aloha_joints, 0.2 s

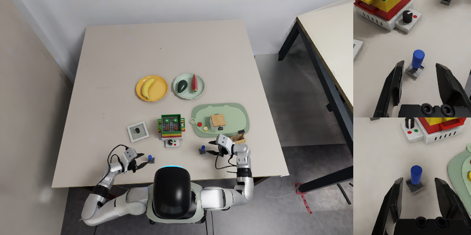R joints -9 -49 -3 5 21 14 80, 267 -167 85, 27 83 -49, 95 -31 1, 41. L joints 33 71 12 -27 -47 9 -43, 207 153 85, 45 -74 -49, -85 -52 0, 41. Camera -99 -18 1095, 47 1 -88, 1 -100 -1
[0.575, 1.242, 0.202, -0.467, -0.813, 0.156, -0.749, 0.50, -0.165, -0.864, -0.049, 0.079, 0.370, 0.249, 1.399, 0.50]

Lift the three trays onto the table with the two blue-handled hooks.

[0.422, 1.187, 0.008, -0.420, -0.712, 0.152, -0.708, 0.52, -0.173, -0.788, 0.015, 0.107, 0.312, 0.211, 1.346, 0.51]
